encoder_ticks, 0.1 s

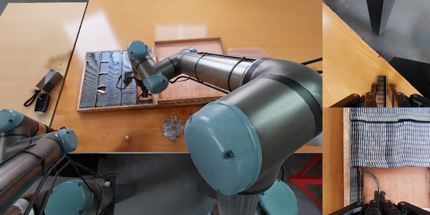R joints 119 -61 99 -128 -90 117, 471 108 42, 0 0 -100, 100 5 0, 3. L joints 104 -98 153 -144 -90 -28, 225 503 13, -1 0 -100, -67 74 0, 25. Camera 48 24 787, 42 1 -91, -1 -100 -2
3407,1356,3173,592,1026,3375,3,3233,932,3783,409,1021,1730,25

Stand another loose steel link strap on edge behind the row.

3408,1368,3185,568,1026,3375,0,3232,933,3782,408,1021,1730,25
